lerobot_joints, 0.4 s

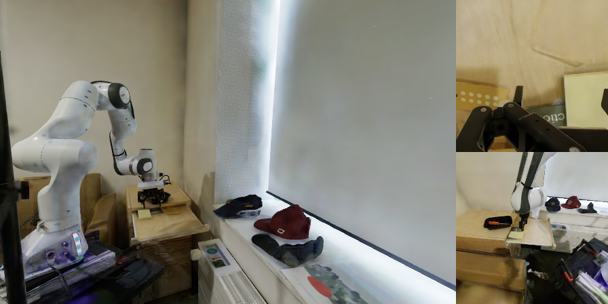R joints 24 35 -7 -125 7 164 -33, 543 152 67, 7 -2 -100, -69 72 -6, 84. Camera -380 -821 555, 88 46 -12, 46 -89 2
{"j1.pos": 24.3, "j2.pos": 35.1, "j3.pos": -7.1, "j4.pos": -125.4, "j5.pos": 6.5, "j6.pos": 164.3, "j7.pos": -33.0, "grip.pos": 92}

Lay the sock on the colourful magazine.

{"j1.pos": 16.2, "j2.pos": 24.6, "j3.pos": -11.0, "j4.pos": -144.6, "j5.pos": 10.9, "j6.pos": 179.9, "j7.pos": -32.0, "grip.pos": 92}
